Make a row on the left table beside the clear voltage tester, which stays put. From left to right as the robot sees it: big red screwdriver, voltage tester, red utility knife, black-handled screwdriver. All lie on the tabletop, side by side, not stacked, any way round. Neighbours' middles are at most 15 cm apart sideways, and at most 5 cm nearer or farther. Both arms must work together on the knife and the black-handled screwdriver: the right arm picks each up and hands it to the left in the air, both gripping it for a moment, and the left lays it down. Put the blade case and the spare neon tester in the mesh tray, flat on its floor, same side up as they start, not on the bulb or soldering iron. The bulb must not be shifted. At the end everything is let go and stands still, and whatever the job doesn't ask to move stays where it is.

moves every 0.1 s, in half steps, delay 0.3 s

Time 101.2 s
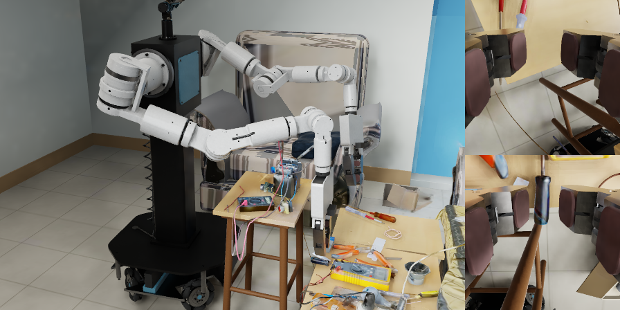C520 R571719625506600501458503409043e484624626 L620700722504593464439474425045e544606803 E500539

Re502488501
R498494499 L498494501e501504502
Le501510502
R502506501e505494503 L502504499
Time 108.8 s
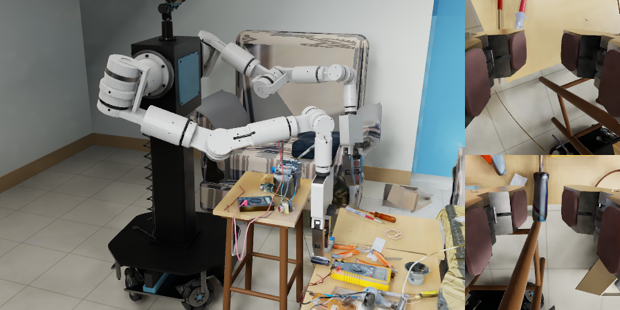C520 R570720625504600501458503409044e484624625 L619701722504593464439474425045e544607803 E500539

hold
hold
hold
hold
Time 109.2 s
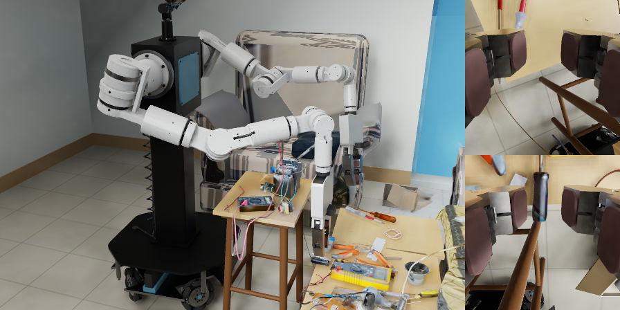C520 R570720625504600501458503409045e484624625 L619701722504593464439474425045e544607803 E500539

hold
hold
hold
hold
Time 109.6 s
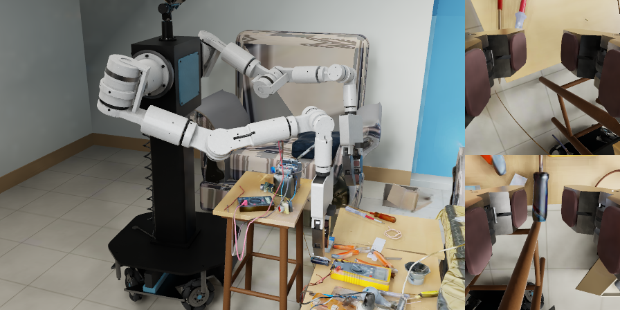C520 R570720625504600501458503409045e484624625 L619701722504593464439474425045e544607803 E500539

hold
hold
hold
hold
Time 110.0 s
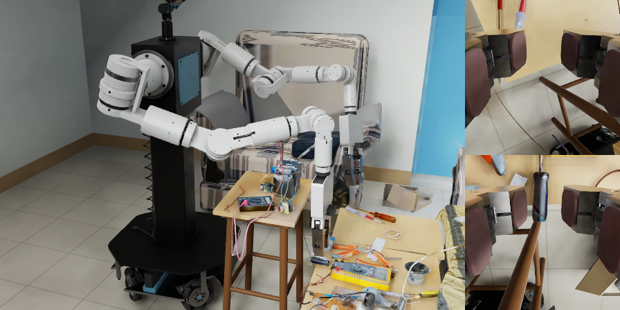C520 R570720625504600501458503409045e484624625 L619701722504593464439474425045e544607803 E500539

hold
hold
hold
hold
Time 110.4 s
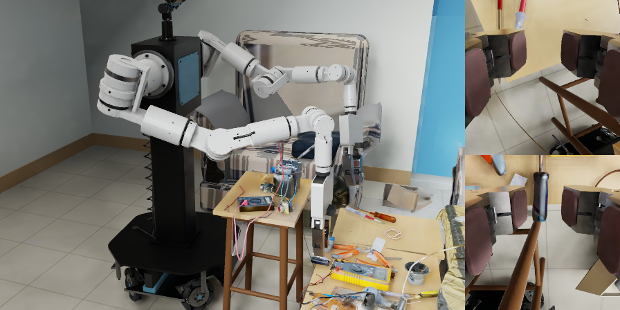C520 R570720625504600501458503409045e484624625 L619701722504593464439474425045e544607803 E500539

hold
hold
hold
hold
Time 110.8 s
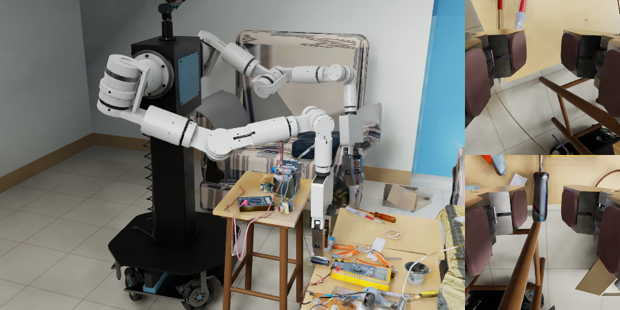C520 R570720625504600501458503409046e484624625 L619701722504593464439474425045e544607803 E500539

hold
hold
hold
hold
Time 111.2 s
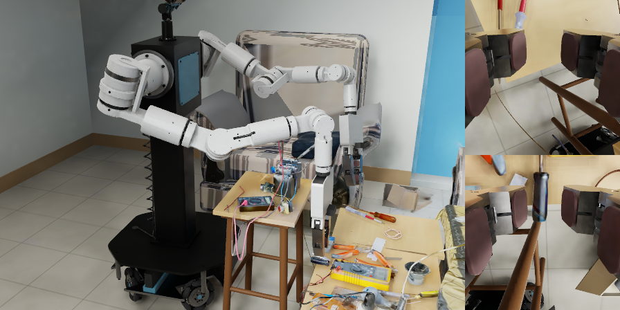C520 R570720625504600501458503409046e484624625 L619701722504593464439474425045e544607803 E500539

hold
hold
hold
hold
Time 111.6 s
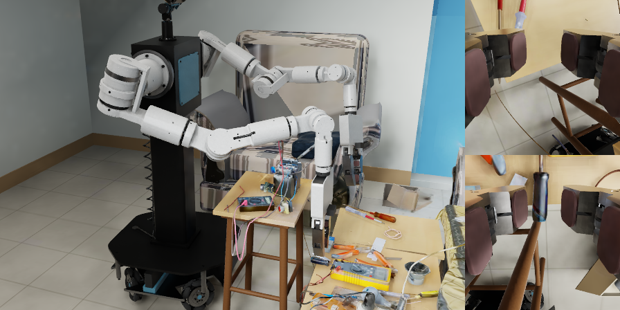C520 R570720625504600501458503409046e484624625 L619701722504593464439474425045e544607803 E500539

hold
hold
hold
hold
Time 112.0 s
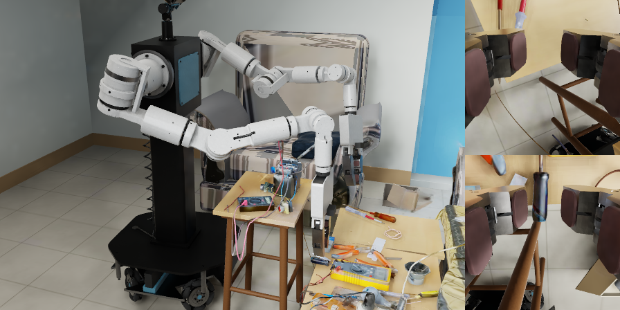C520 R570720625504600501458503409046e484624625 L619701722504593464439474425045e544607803 E500539

hold
hold
hold
hold
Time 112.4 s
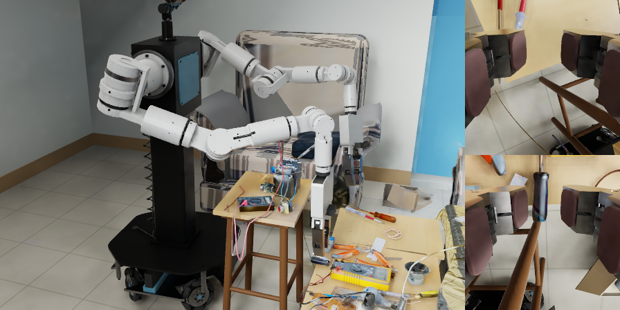C520 R570720625504600501458503409046e484624625 L619701722504593464439474425045e544607803 E500539

hold
hold
hold
hold
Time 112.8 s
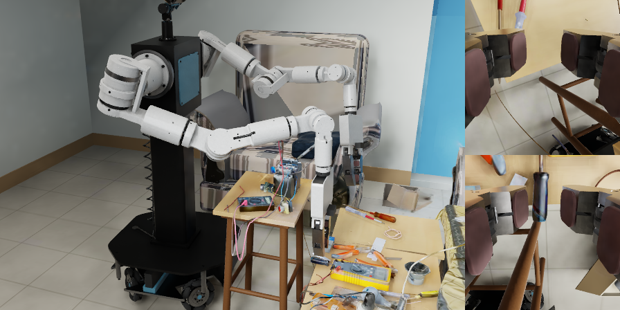C520 R570720625504600501458503409046e484624625 L619701722504593464439474425045e544607803 E500539

hold
hold
hold
hold
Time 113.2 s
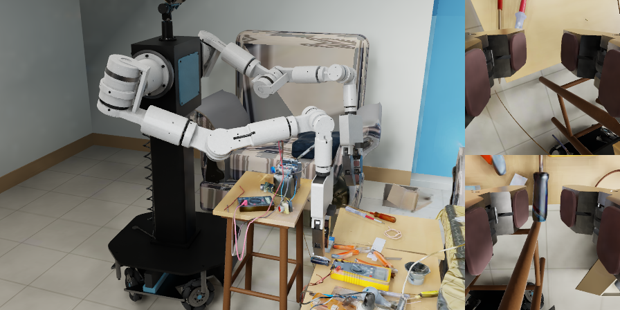C520 R570720625504600501458503409046e484624625 L619701722504593464439474425045e544607803 E500539

hold
hold
hold
hold
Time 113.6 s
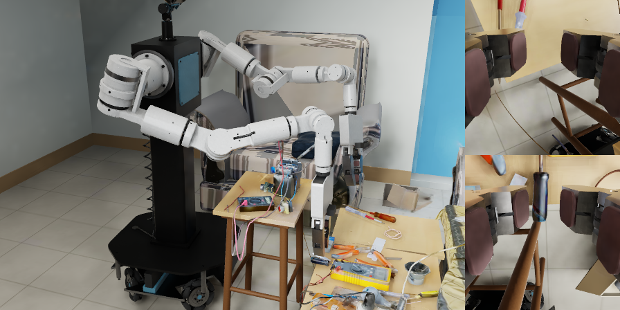C520 R570720625504600501458503409046e484624625 L619701722504593464439474425045e544607803 E500539

hold
R492506507
R483510513
R482512516
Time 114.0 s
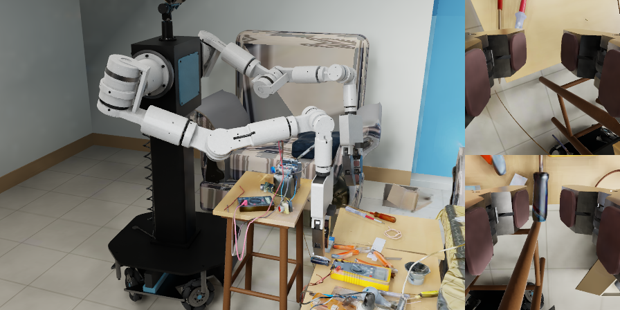C520 R570720625504600501458503409046e484625625 L619701722504593464439474425045e544607803 E500539

R484510515
R488514510
R493518506
R493520504
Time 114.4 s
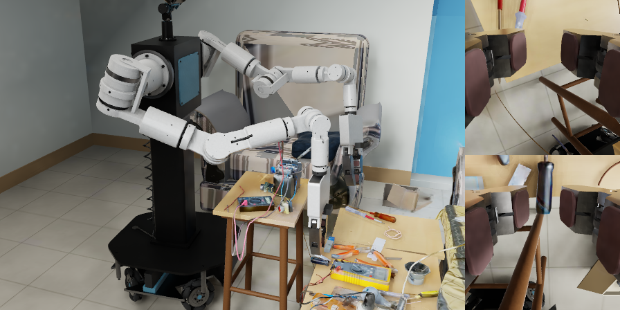C520 R567721629505600501459503409046e482628625 L619701722504593464439474425045e544607803 E500539

R493518504
R497510503
R501510502e497502488
R502512499e497502488
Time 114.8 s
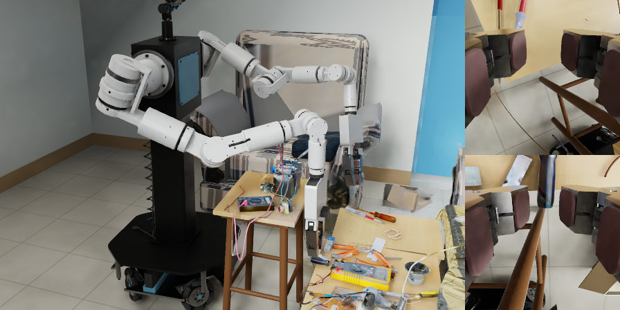C520 R565724630504600501459503409045e481630625 L619701722504593464439474425045e544607803 E500539

R500512494
R502512499
R500512500
R499510498
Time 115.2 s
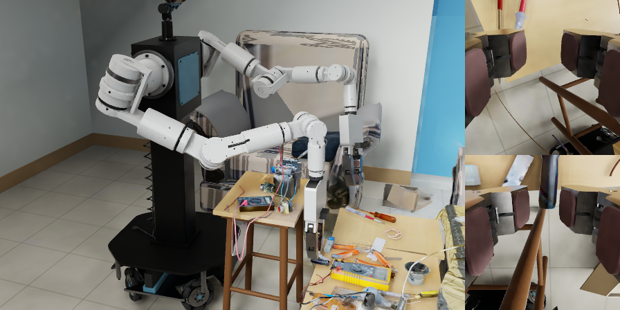C520 R566726630505600502458503409045e480631625 L619701722504593464439474425045e544607803 E500539

R500508500
R502508499
R502508499
R500506500
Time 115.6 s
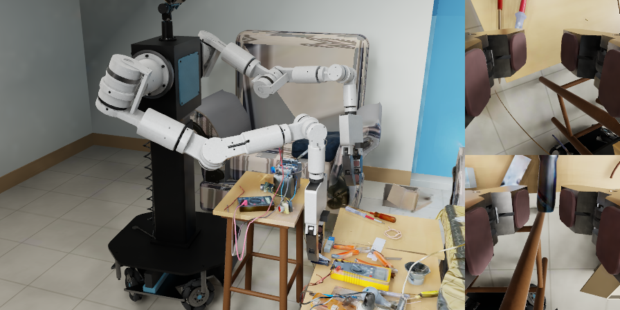C520 R566728629505600501458503409045e480631625 L619701722504593464439474425045e544607803 E500539

R500506500
R500506500
R499506498e497502490
R500506500e497500490
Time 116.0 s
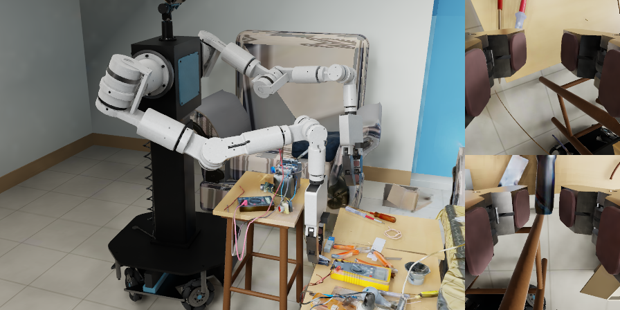C520 R566729629505600501458503409045e480631625 L619701722504593464439474425045e544607803 E500539

R501506498
R501506498
R500506500
R500506500
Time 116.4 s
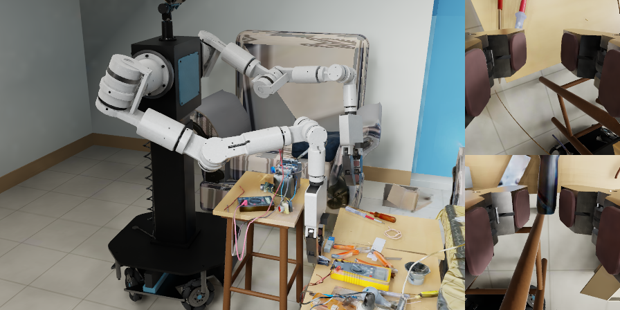C520 R566730630505600501459503409044e480631624 L619701722504593464439474425045e544607803 E500539

R502506499
R500506500
hold
hold
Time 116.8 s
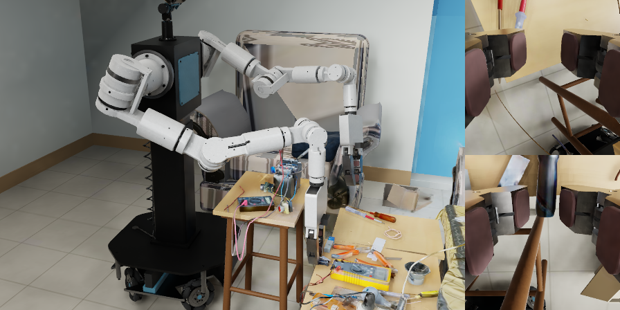C520 R567731629505600501458503409043e480631624 L619701722504593464439474425045e544607803 E500539

hold
hold
hold
hold
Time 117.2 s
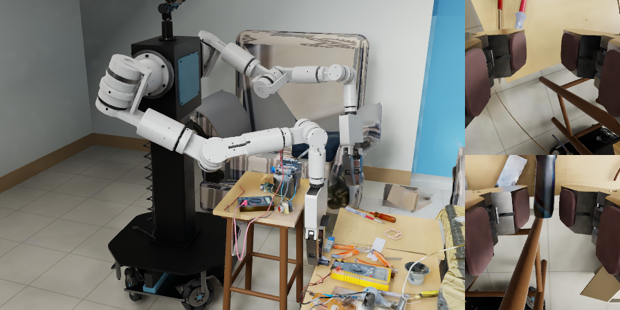C520 R566732629505600501458503409042e480631624 L619701722504593464439474425045e544607803 E500539

hold
hold
hold
hold
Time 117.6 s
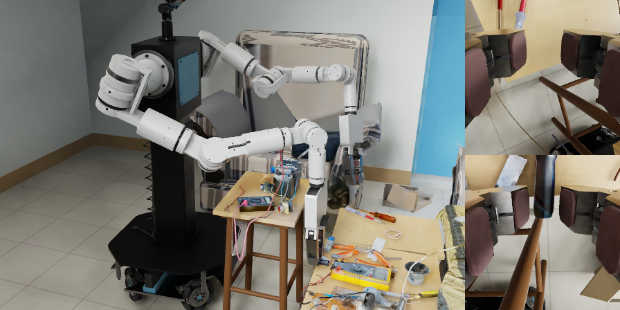C520 R566732629505600501458503409042e480631624 L619701722504593464439474425045e544607803 E500539

hold
hold
hold
hold
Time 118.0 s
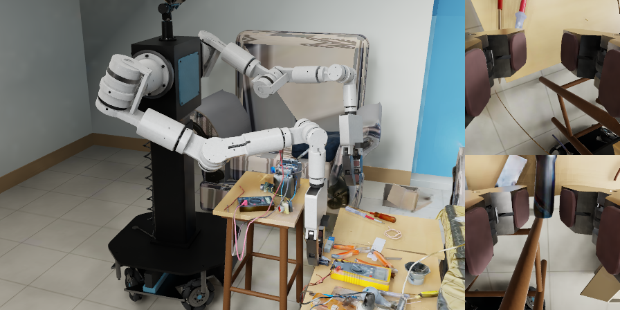C520 R566732629505600501458503409042e480631624 L619701722504593464439474425045e544607803 E500539

hold
hold
hold
hold
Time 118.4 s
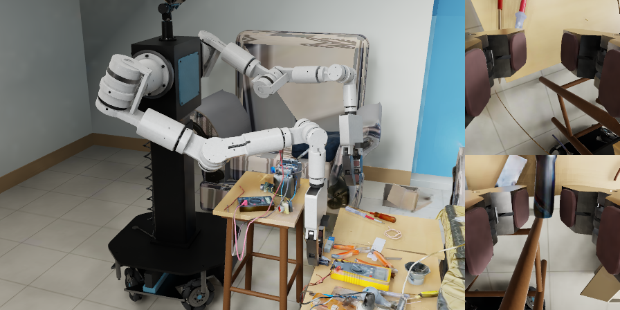C520 R566732629505600501458503409041e480631624 L619701722504593464439474425045e544607803 E500539

hold
hold
hold
hold
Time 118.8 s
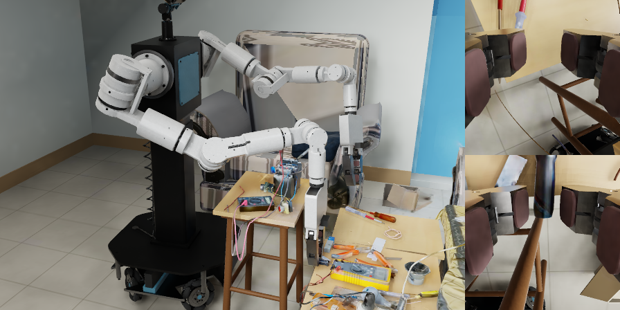C520 R566732629505600501458503409041e480631624 L619701722504593464439474425045e544607803 E500539

hold
hold
hold
hold
